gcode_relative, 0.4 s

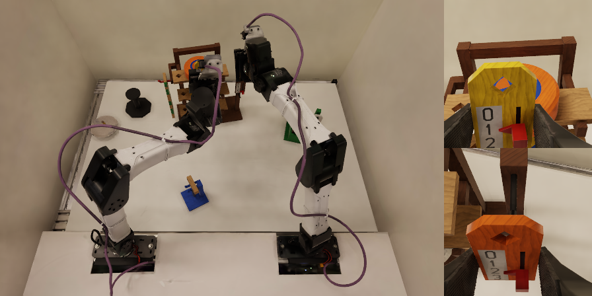R 535 -93 305, 88 19 -44, 22 -98 1, 39. L 449 48 378, 97 17 16, 18 -98 -6, 40. Camera -166 -8 964, 50 -1 -86, 0 -100 1

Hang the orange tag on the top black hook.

T1 G91 G1 X8.5 Y1.2 Z-4.9 A0.3 B0.1 C-0.3 S28.3
T2 G91 G1 X0.0 Y0.0 Z0.0 A0.0 B0.0 C0.0 S38.2
